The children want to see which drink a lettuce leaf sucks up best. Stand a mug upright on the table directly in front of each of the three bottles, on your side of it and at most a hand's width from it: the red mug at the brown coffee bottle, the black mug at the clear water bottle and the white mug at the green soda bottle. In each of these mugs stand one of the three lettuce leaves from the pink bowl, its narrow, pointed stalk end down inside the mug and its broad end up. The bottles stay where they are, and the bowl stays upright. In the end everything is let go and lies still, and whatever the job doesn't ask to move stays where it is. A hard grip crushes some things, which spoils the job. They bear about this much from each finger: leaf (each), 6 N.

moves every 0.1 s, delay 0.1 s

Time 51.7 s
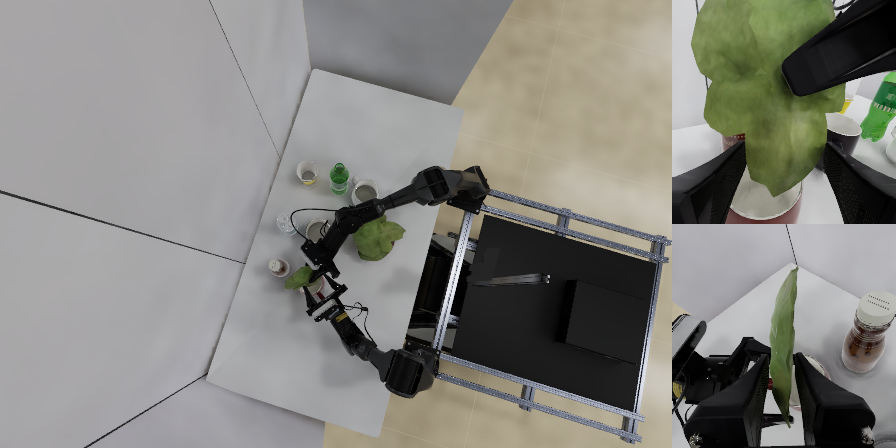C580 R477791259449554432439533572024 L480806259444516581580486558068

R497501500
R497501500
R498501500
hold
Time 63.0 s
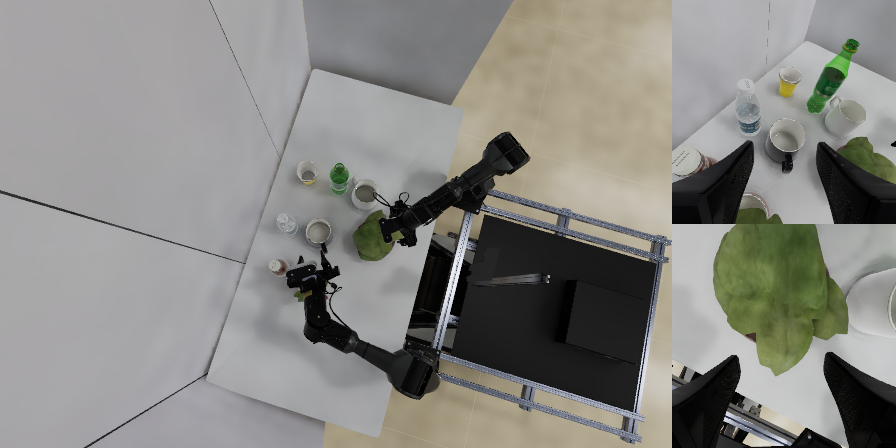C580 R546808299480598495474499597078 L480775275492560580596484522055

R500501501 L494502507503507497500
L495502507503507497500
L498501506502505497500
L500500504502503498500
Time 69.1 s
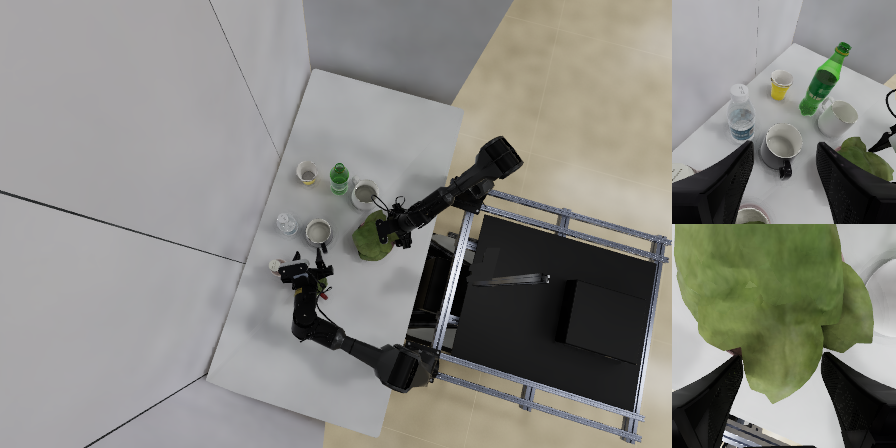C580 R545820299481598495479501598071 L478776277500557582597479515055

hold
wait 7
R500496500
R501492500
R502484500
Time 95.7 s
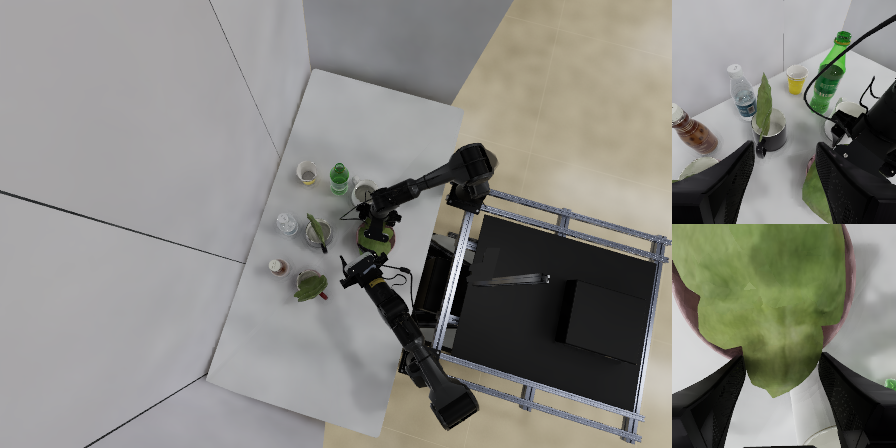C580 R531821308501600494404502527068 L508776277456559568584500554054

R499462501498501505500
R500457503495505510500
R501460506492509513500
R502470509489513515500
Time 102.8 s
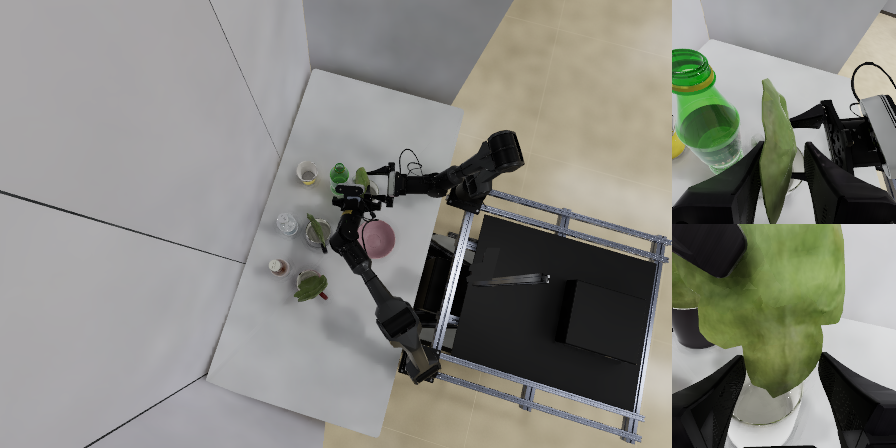C580 R522808336405529510506488599068 L518788328526558578596479483033

L500503504
L500503504
L500503503
L499502501
hold
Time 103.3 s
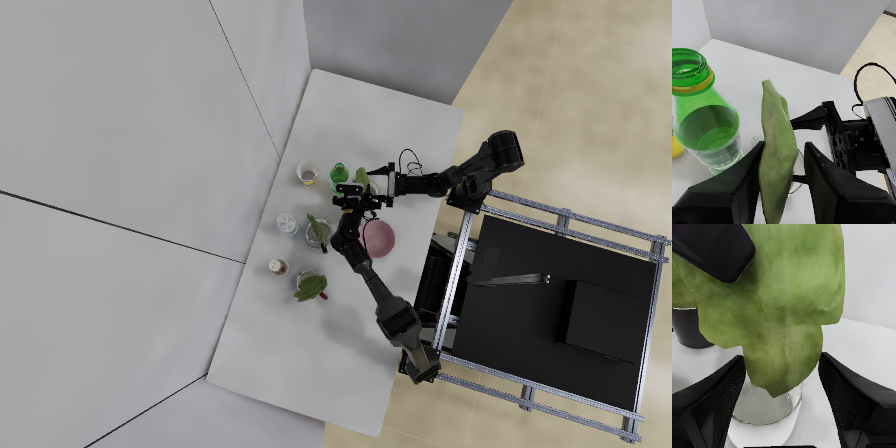C580 R522808336405529510506488599068 L518789329525558578597479485033

hold
hold
R505500500500499500510
R510500500500499500510
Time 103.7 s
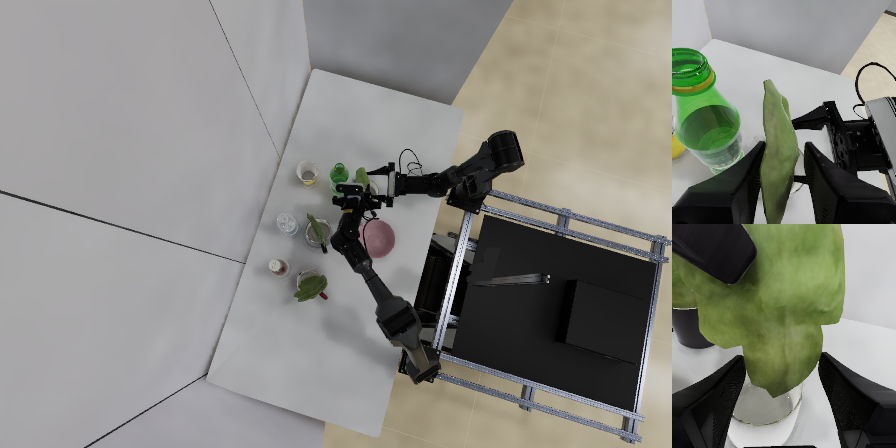C580 R522808336405530510506488599071 L518789329524558578597480485033

R519497499500500500506 L502502499501500503500
R525494498 L504503499501500506500
R528492496 L508505498502501511500
R527494497 L510503497503501513500
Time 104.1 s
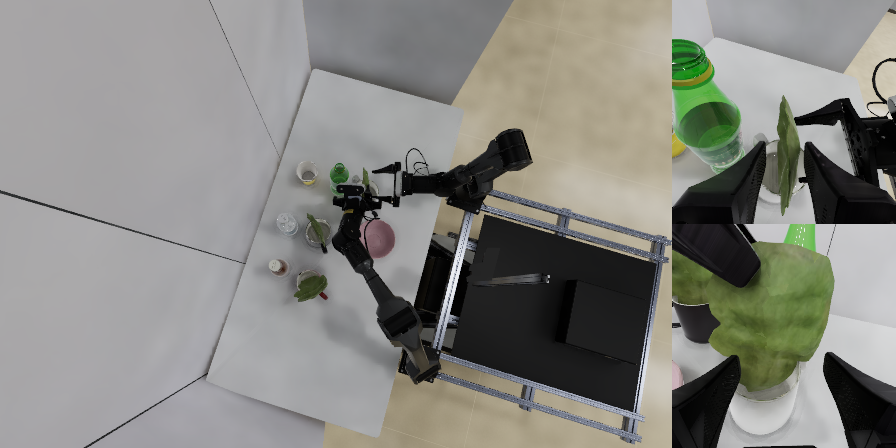C580 R529806335404528509506488599077 L519791329522559578598483486033

R520497497 L508500497503501512500
R512500498 L508500497503501513500
R505502497 L509502496503501515500
R503502497 L510503496503501516500
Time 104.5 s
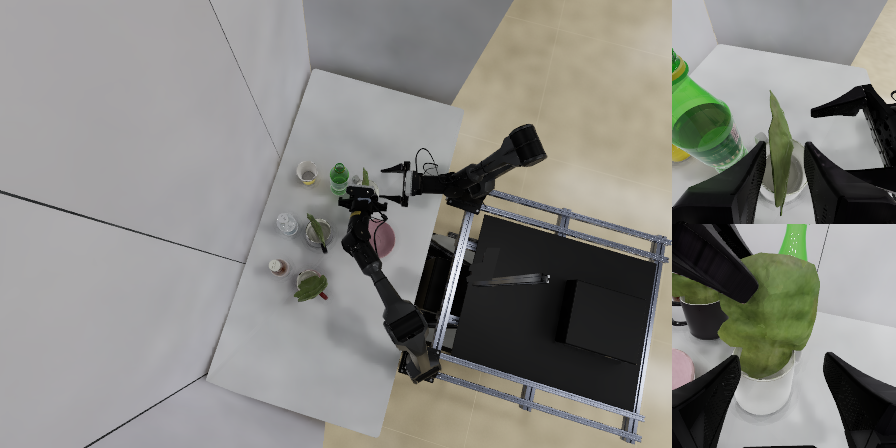C580 R534804336404528511508488599077 L522792328514559579599497485033

R502503497 L509502497503501515500
R502502498 L507501497503501513500
R502503497 L506500497503501512500
R501502498 L506501496502501512500
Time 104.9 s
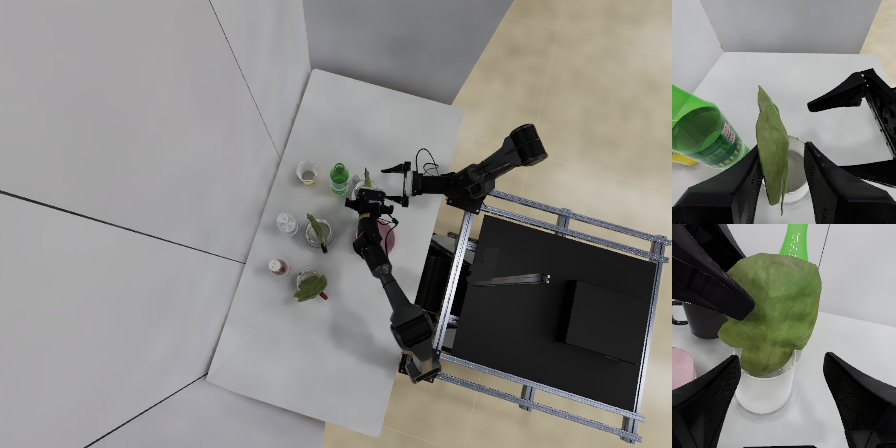C580 R534804335405528510507488599077 L525794328506559581598511484033

L507501496502501512500
L505499497502501509500
L503498498501501506500
L501497498501500503500
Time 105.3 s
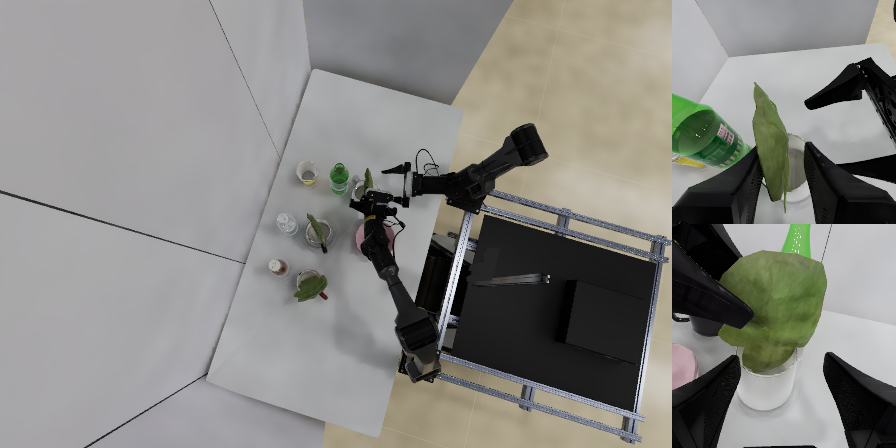C580 R535805335405529510506488599077 L526795328501558581596521484033

L501497498
L501497498
L501497498
L501497498
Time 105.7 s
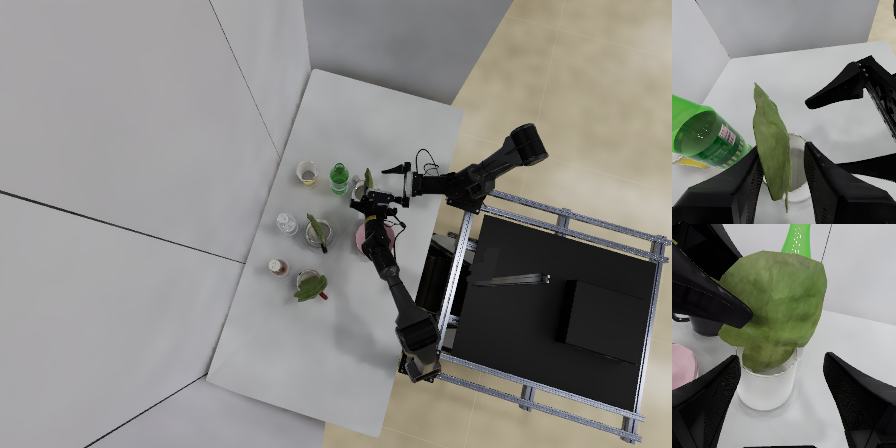C580 R535805335405529510506488599077 L526795327500558582596522484033

L501498499
hold
hold
hold
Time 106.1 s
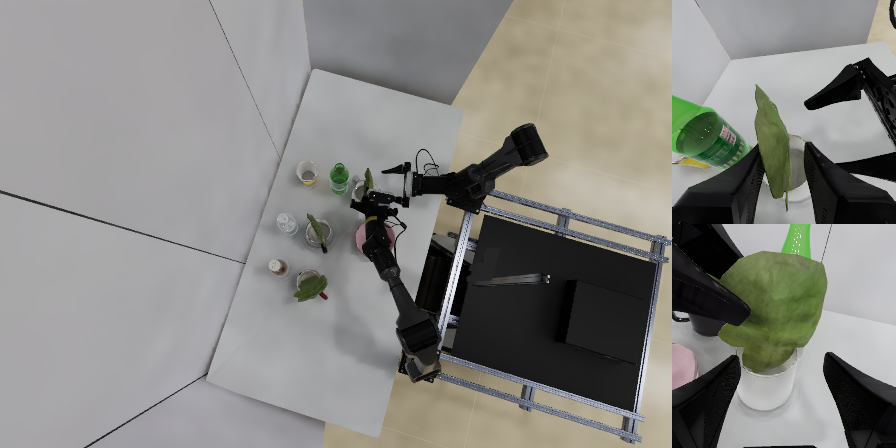C580 R535805335405529510506488599077 L527794327500558582596522484033

hold
R506493498500500501505 L500498497500500500511
R513486497500501501505 L500496494500500500511
R523474496500501501513 L500484483500500500518
R530467497500501499510 L499474473500500500513
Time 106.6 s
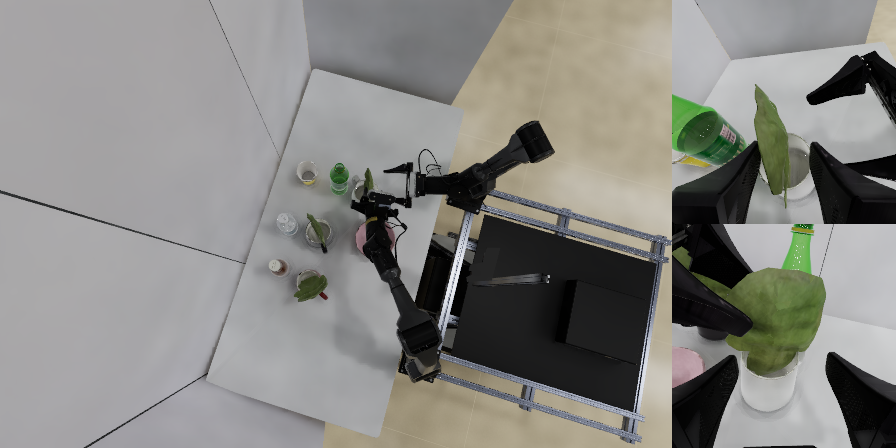C580 R538799333404526509506488599086 L527793325500557582596523484049

R533461499500500498514 L498467464499501500507
R533458500500499496509 L498465460
R522472502501500496505 L500473466498500498522
R511487505501502497500 L502482475498500498522
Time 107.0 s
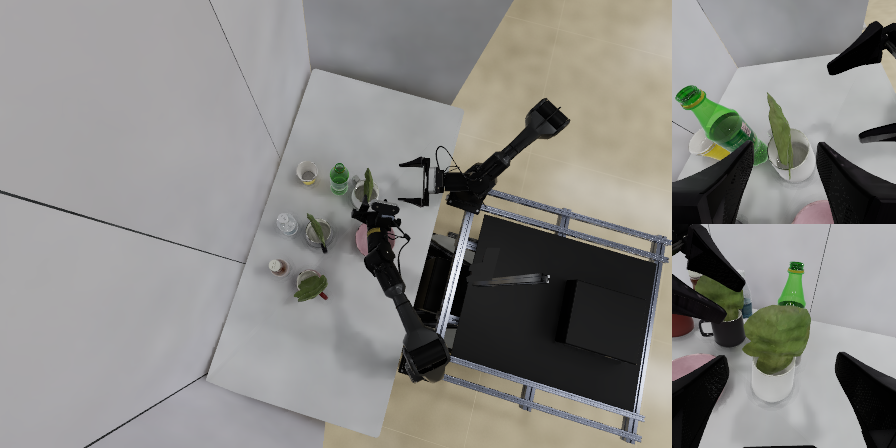C580 R548786332404527507504490599099 L527779314499556583596525484066

R503497504 L503490482498500498511
R500497501 L502497488497500498500
R499496501 L502498490498500498522
R499495500 L501498491498500498522
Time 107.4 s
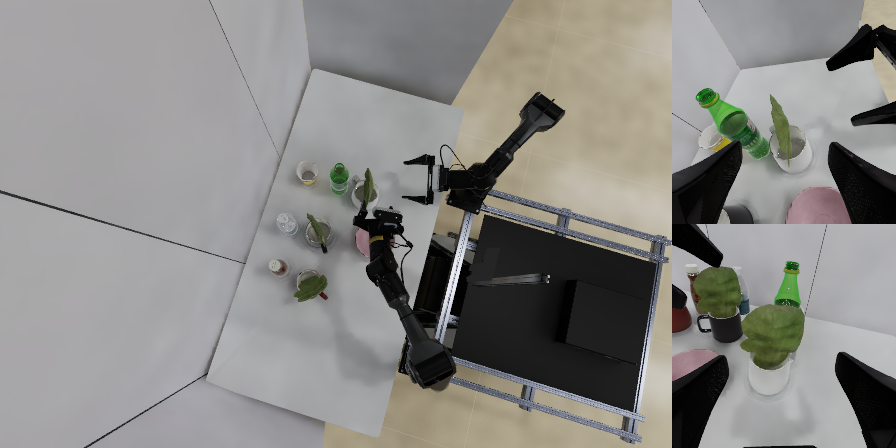C580 R549786333405529509506489599099 L528776310500556583596525484087

R499496500 L501497491498500498512
R499498500 L501497491
L501497491
L501497491
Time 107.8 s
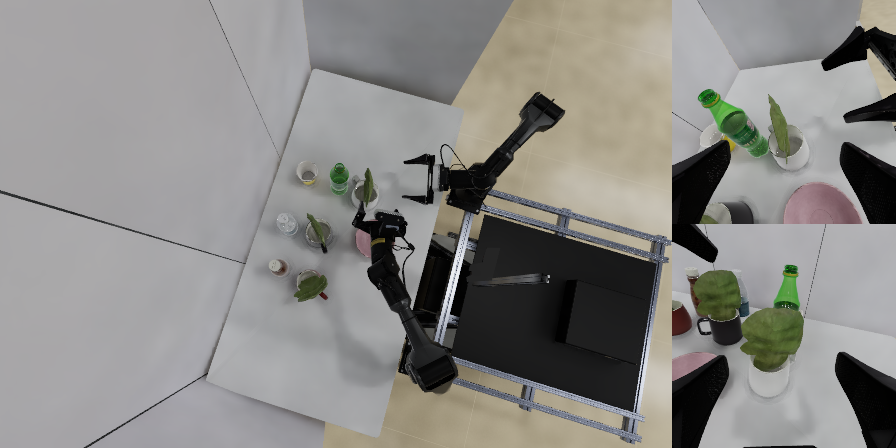C580 R549785333404528509507490599099 L529773308500556583595525483099

L500500493
L499502495
L499504497
L499504497
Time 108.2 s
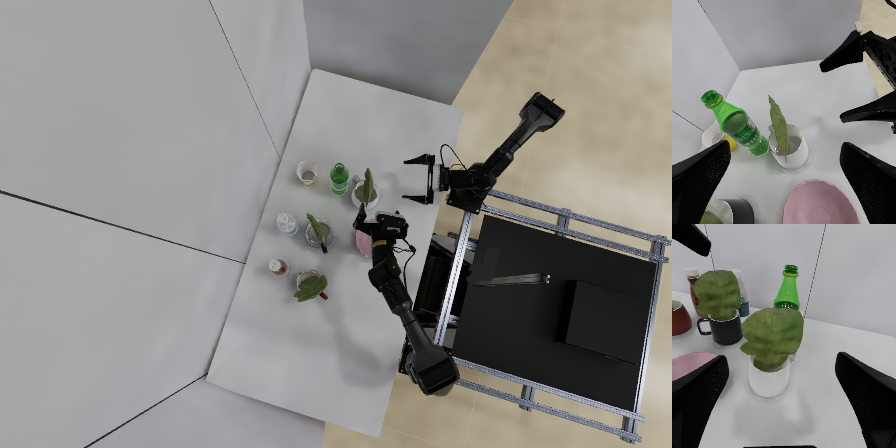C580 R549785333404528509506489599099 L529772307500556583595525483099

L499504497
L499504497
L499503498
L499502499
hold
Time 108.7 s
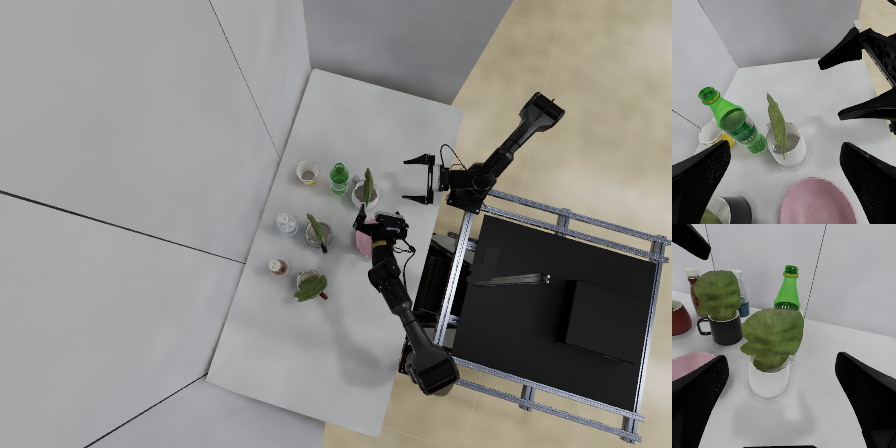C580 R549785333404528509506489599099 L529773307501557582596523483099

hold
hold
hold
hold
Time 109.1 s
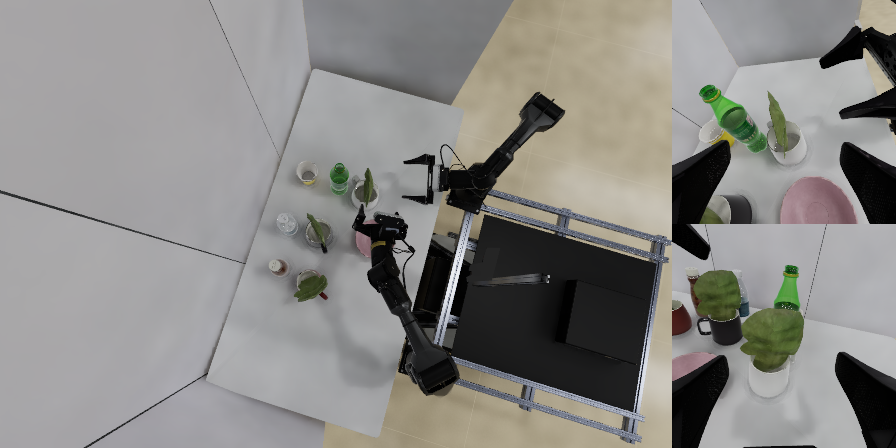C580 R549785333404528509506489599099 L529773306501557582596523483099

hold
hold
hold
hold
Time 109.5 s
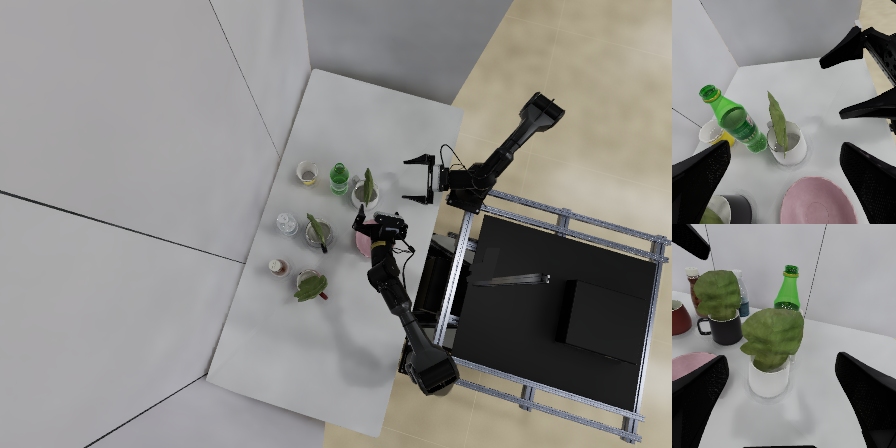C580 R549785333404528509506489599099 L529773306501557582596523483099

hold
hold
hold
hold
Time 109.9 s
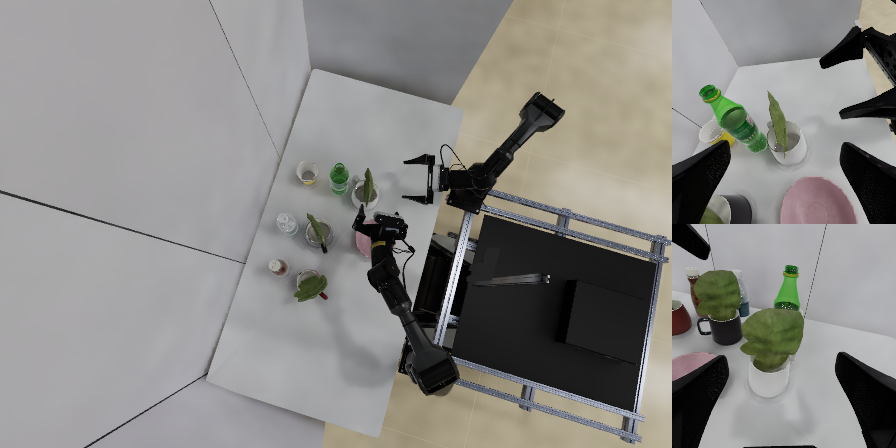C580 R549785333404528509506489599099 L529773306501557582596523483099

hold
hold
hold
hold
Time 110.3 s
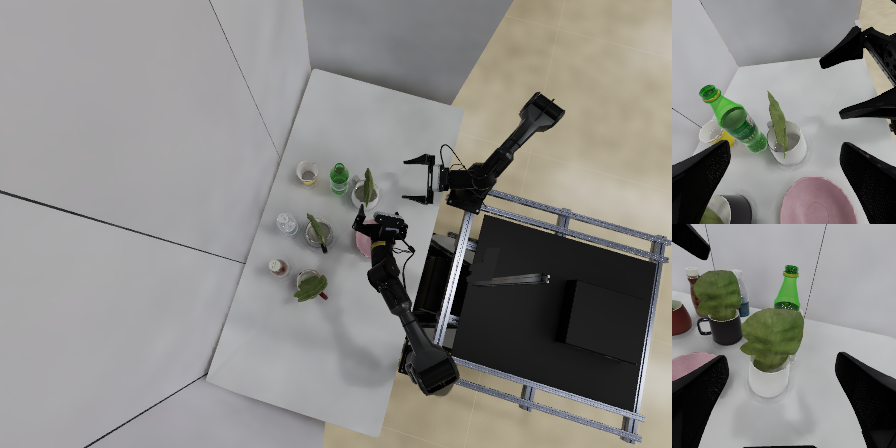C580 R549785333404528509506489599099 L529773306501557582596523483099

done
